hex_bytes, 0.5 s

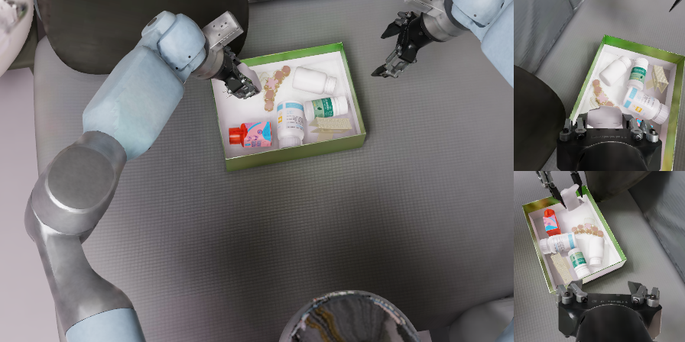R 226 1305 768, -41 90 17, 26 -7 96, 79. L -14 1358 746, 39 88 27, 49 4 -87, 55. Camera 1477, 0 92 38, 100 0 0

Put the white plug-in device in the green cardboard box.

8008008008008008003B671E81F99880C8017ED943
